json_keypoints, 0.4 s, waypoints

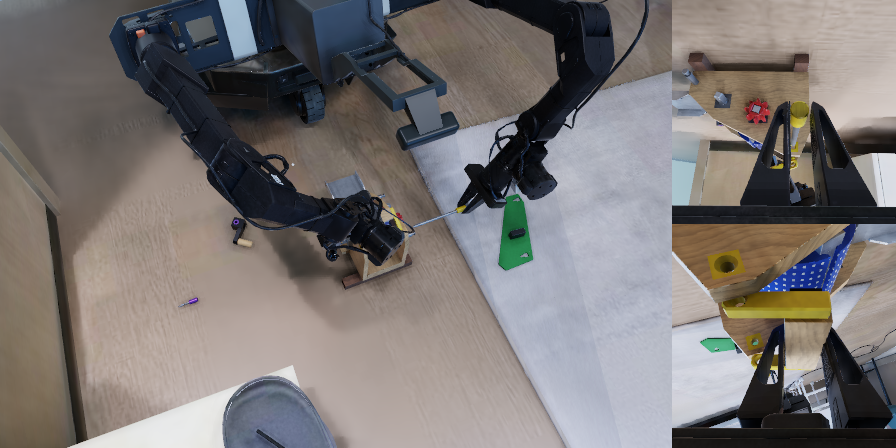R 301 -33 173, -32 45 -83, -94 -3 34, 24. L 334 176 146, -1 -50 -87, 100 -2 0, 11. Camera 806 -337 1129, -47 20 -86, 39 92 0
{"right": {"points": [339.0, -87.5, 272.6, 321.4, -32.6, 165.1, 280.4, -33.9, 180.1]}, "left": {"points": [334.8, 236.0, 249.5, 349.4, 175.8, 145.5, 317.9, 176.4, 145.6]}}

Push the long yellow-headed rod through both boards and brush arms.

{"right": {"points": [339.4, -79.2, 272.0, 316.1, -32.4, 162.9, 286.8, -32.4, 173.6]}, "left": {"points": [334.8, 235.9, 249.5, 343.6, 175.9, 145.4, 323.7, 176.3, 145.4]}}
